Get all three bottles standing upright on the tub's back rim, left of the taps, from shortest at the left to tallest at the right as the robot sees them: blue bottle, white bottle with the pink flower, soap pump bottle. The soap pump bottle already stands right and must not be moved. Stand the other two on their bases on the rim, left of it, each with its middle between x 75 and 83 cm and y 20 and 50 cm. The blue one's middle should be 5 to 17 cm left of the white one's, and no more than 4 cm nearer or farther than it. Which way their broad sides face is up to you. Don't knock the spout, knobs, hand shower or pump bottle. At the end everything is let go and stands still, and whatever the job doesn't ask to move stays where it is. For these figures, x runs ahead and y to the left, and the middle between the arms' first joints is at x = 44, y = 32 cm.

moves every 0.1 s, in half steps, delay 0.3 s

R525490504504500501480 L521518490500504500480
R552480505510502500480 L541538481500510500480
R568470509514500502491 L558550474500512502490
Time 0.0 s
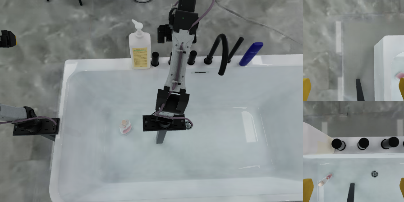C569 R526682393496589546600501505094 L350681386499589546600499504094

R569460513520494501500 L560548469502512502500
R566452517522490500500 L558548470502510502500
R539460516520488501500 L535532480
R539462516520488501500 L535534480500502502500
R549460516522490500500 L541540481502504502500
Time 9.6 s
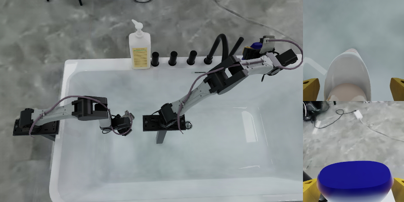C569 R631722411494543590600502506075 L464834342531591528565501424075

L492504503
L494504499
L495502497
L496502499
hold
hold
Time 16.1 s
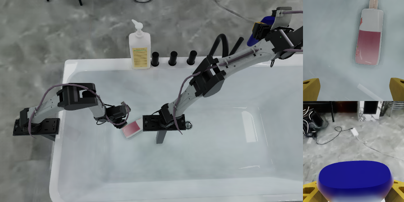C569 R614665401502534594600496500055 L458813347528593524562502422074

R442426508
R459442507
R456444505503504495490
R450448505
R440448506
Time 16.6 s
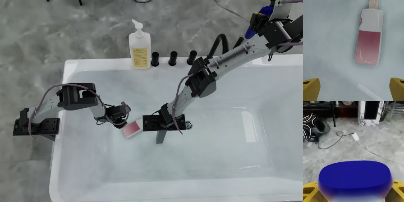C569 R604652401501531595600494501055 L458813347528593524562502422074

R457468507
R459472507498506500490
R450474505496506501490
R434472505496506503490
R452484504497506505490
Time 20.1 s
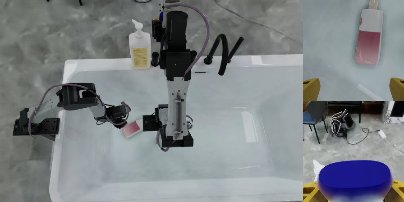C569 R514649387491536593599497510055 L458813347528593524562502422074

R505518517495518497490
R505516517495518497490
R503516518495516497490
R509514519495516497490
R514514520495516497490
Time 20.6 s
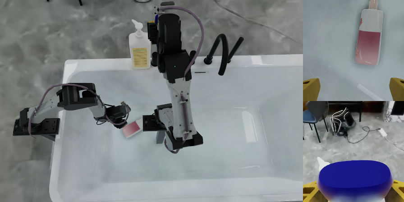C569 R510651386492537592599497510055 L458813347528593524562502422074

R514512520497516496490
R512512520497514496490
R512510520497514496490
R512510520497512494490
R511508514497510496490
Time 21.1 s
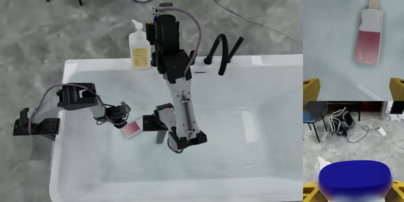C569 R510652385493537592600498508055 L458813347528593524562502422074

R508508513497508496490
R504508511497506496490
R501504506
hold
hold
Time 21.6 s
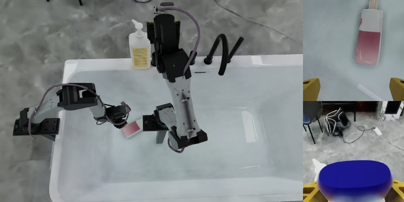C569 R511653387499538593600496503055 L458813347528593524562502422074

hold
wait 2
L487478504500498500500
L473454509500494500500
L466434514502492498500
L467426518502490498500
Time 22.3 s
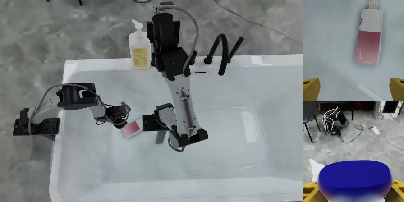C569 R511653387500538592600495502055 L458813347527593524562502422074

L463434523502488498500
L458436526502488500500
L456436526502486500500
L454432526502486500500
L467448522502488498500
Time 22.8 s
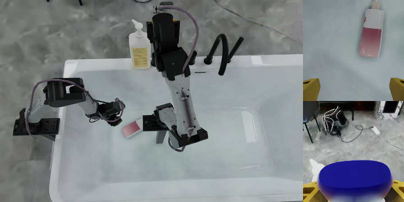C569 R511653387500538592600495502055 L450798348527593525565502424074

R485506496498498502490 L465448522502488500500
R471512495 L457446522502488502500
R462518492 L451436525502486500500
R479520495498506500490 L468448524504488497500
R477528498496512501490 L463450523502488500500
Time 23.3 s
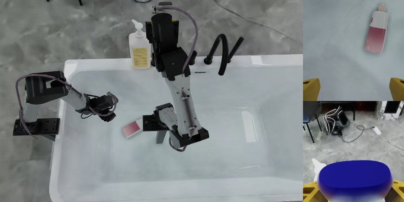C569 R508653387496538593600496506055 L441784350525593526569502428074

R469534497496512499490 L452450518500488502500
R457540495496512501490 L447440521502486500500
R472536501496514499490 L465452520502488498500
R470536501496516499490 L461454521502488500500
R459538499498516498490 L450454519500488502500
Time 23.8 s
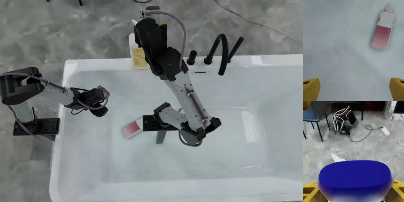C569 R498655384492538592599498510055 L434772353524593529573502432074

R446544495498514500490 L445442522502486502500
R464538500500516500490 L463454521502490500500
R464536502500516500490 L459458519502490500500
R457536499502514500490 L446460517501488504500
R445540497502512500490 L440448518500486502500
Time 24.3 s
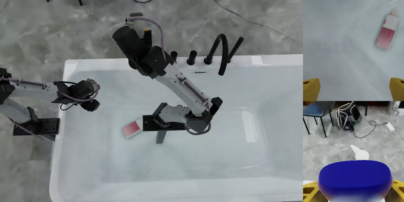C569 R483664383492542590599498510055 L424758356523592532579501439074

R460536501502512498490 L456460518502490500500
R460536503502514500490 L457462520502490500500
R454534504504514499490 L446462517500490502500
R442540504504512499490 L440452518500488502500
R456530505504510499490 L460460517502492498500
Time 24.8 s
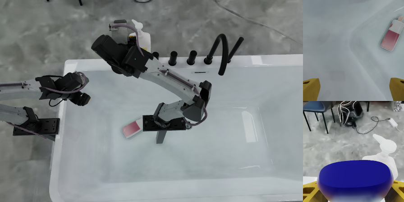C569 R471670382492543590600499509055 L413749359519592534585502447074

R457524507504510501490 L463458521502492498500
R453524510506510501490 L457452522500492498500
R437528511506508501490 L449442525501488496500
R453516508506508501490 L470448523503494493500
R453510512507508503490 L467450522503494493500
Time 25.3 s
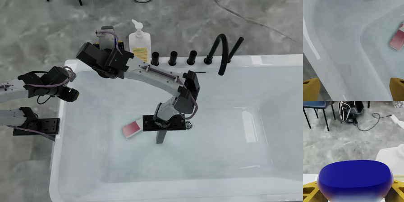C569 R458679381494545589600498508055 L399741360512593535590504457074

R446506517509508507490 L457448522501492496500
R434512519509508505490 L448442525503490495500
R452512514508508501490 L466450524503494493500
R451512521508508501490 L463452523503496493500
R446508528511508502490 L455450520501494496500
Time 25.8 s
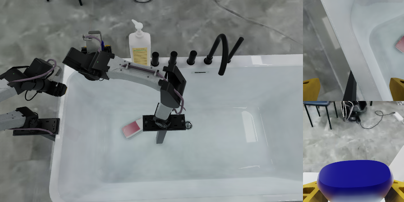C569 R445687383494546589600499507055 L386732363508592537595504469074

R436512531511506502490 L445442524503490495500
R456512526508506499490 L463450523503496495500
R459514531508506497490 L461452523503496495500
R452512539508506499490 L453450522503494495500
R443518546508506499490 L442444526503490495500
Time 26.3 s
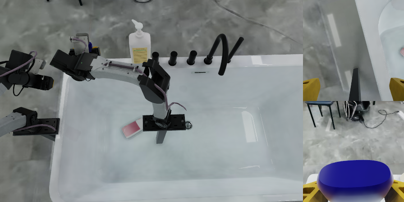C569 R432694386494546589600499507055 L374724365505592538598503481074

R460516539505504495490 L457454524503496495500
R466520548505504493490 L459456523503498495500
R463520555505504495490 L453456522501496496500
R454530563505504495490 L444450526501492496500
R468528550503504493490 L460460525503496495500
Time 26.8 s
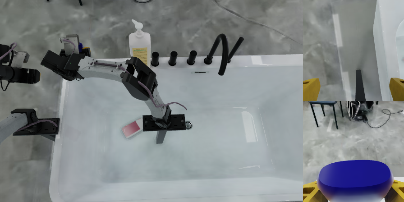C569 R420700391494545589600501507055 L362716367501592540600502493074

R474536547503504493490 L464464524503498495500
R472536549503504495490 L461464523503496495500
R473540553505504495490 L457460524503494495500
R485532543503502493490 L471470521
R494530534503502493490 L487480518503502495500
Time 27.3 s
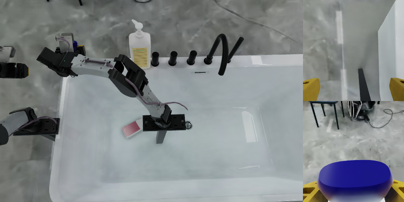C569 R411708399494544590600502506055 L351710369497592539600502503074

R497522529503502495490 L497488517503506495500
R498526527503504495490 L499490516503504495500
R502532526503504493490 L498490514504504497500
R504530524503504493490 L498490514
R508526521503504493490 L498490514
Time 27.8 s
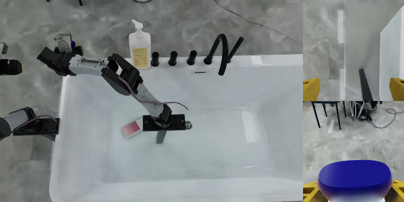C569 R407715403493544590600502507055 L348707369497592539600501505074

R511526518501504492490 L498490513
R515530518500504490490 L500494510
R515534516500504490490 L501496506
R515536516500504490490
R519534515500504490490
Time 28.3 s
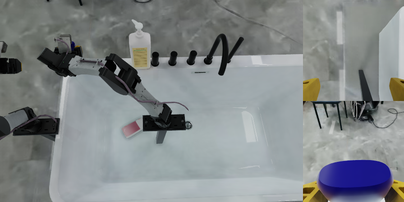C569 R405718405492543590600503507055 L348706371498592540600500504074

R518532513500504488490
R520528513500504488490
R518524513500504490490
R518524513500504490490
R518522513500504490490
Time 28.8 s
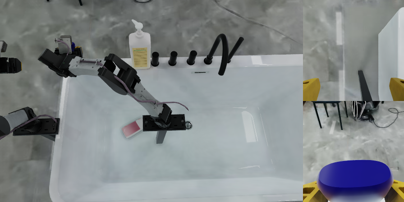C569 R405720405492543590600504507055 L348706371499592540600500504074

R518520511500504490490
R512512508501504494490
R507504503
R507504503
R507504503
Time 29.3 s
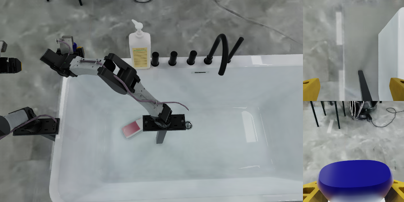C569 R406722406494543590600501506055 L348706371499592540600500504074

R504504501
R504504501
R502504500
R502504500
R502504500
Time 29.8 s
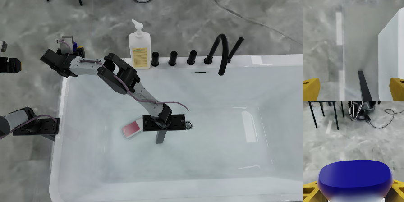C569 R407722407495543590600500505055 L348706371499591540600500504074

R502504500
R502504500
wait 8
R500500500500500498539
R500496500500500498539
R499492492500500500530
R491484483
R487480470499498506500
R485476458500498510500
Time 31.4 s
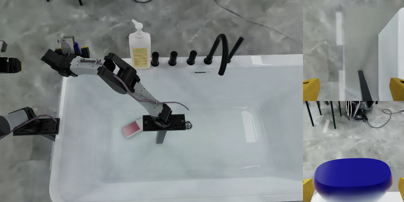C569 R409723407498543590600496504092 L348706371499591540600500504074

R477478437494500515500
R471484414491502520500
R465474427494502525500
R462486442490508536500
R469510450484514535500
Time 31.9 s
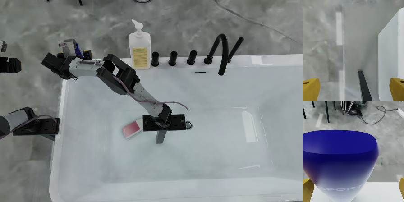C569 R412728399504549587599486503093 L348706371499591540600500504074

R470532452479516534500
R473550450475516535500
R483554450474516535500
R492556451472518535500
R491540459478512528500
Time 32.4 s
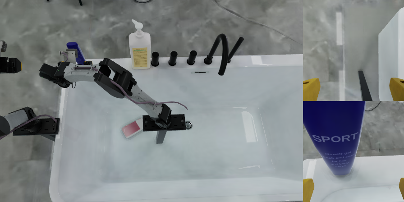C569 R413734390508557582600492495093 L348706371498591540600500504074

R503546459477512522500
R515550457477514520500
R526558453475516520500
R512536463481512521500
R510524466482514525500
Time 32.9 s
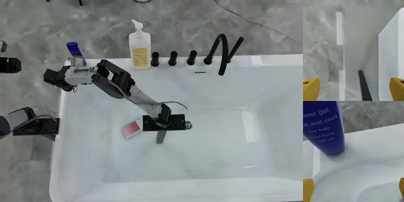C569 R418746385511567573599500485093 L348706371498591540600500504074

R513522467482514527500
R524526461480516526500
R507504472484514527500
R508502476487516529500
R510508476485518529500
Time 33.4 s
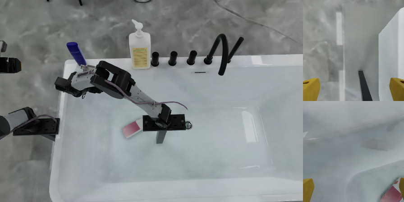C569 R429760378517575563597498476093 L348706371498591540600500504074

R524520472482520527500
R508510476486514525500
R506512475486514527500
R506516475485516529500
R518526473482520527500
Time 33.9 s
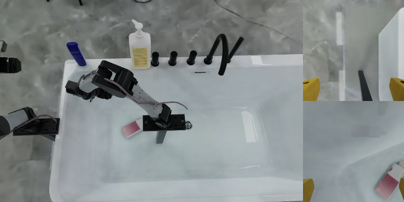C569 R439769374521581554594499465093 L348706371498591540600500504074

R505514479486516523500
R502516477486516525500
R500526476484516527500
R515540471482520525500
R500524478486516523500
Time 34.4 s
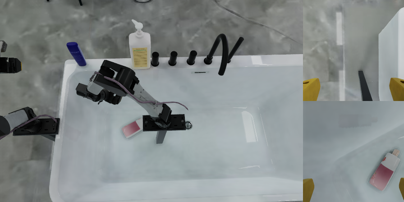C569 R447778371521586546590502456093 L348706371498591540600500504074

R502532475483516521500
R504544475483516521500
R519560468479518520500
R513548471482514513500
R513550469480516514500
